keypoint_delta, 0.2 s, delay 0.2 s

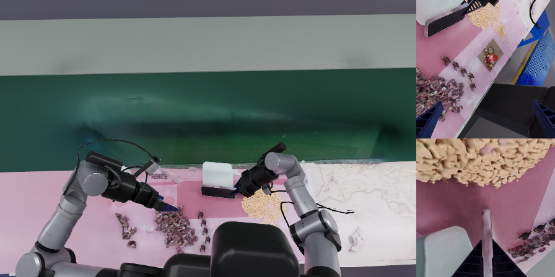R 118 1192 333, -53 83 -20, -11 -29 -95, 10. L -125 948 229, 72 69 -5, 57 -64 -52, 103. Camera 1234, 1 89 45, 100 -1 0

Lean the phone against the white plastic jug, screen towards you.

R500500500501504513498496487 L500500500503497498498503503
